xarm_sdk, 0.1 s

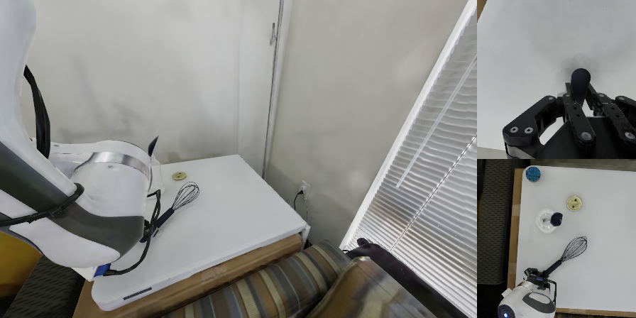R 549 77 29, 43 11 -90, -16 99 4, 23. Camera 405 -299 440, 76 46 -45, 54 -84 5
arm.set_servo_cartesian([549.0, 77.2, 29.2, 177.6, 26.0, -171.6])
arm.set_gripper_position(226)

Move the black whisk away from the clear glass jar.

arm.set_servo_cartesian([548.2, 75.5, 19.6, 176.6, 25.6, -173.5])
arm.set_gripper_position(45)
